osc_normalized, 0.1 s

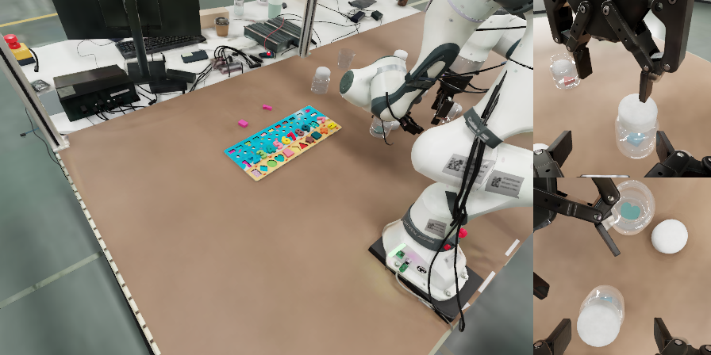R 239 112 149, 0 0 -100, 52 -86 0, 87. L 266 170 128, -43 -77 -48, -88 48 1, 88. Camera -45 1146 775, 48 -46 -75, -62 -78 8

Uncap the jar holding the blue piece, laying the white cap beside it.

[-0.030, 0.001, 0.007, -0.003, 0.002, -0.049, -0.99, -0.037, 0.000, -0.031, -0.001, -0.005, 0.008, -1.00]
